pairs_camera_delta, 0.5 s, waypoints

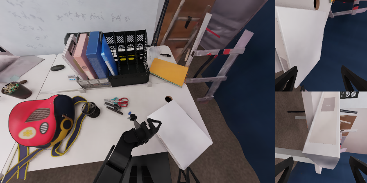R 253 423 496, 3 -74 67, 2 -67 -74, 99. L 90 182 470, 79 -10 60, 35 -74 -58, 79. Base. Camera 673, 1 -50 -87

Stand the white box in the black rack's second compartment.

R: position x=+10 y=-25 z=+19 rotation rx=+1.8 ry=+1.6 rz=-0.6 grip=+1 | L: position x=+0 y=+0 z=+0 grip=+1 | base forward=+0 left=+0 turn_left=+0.0
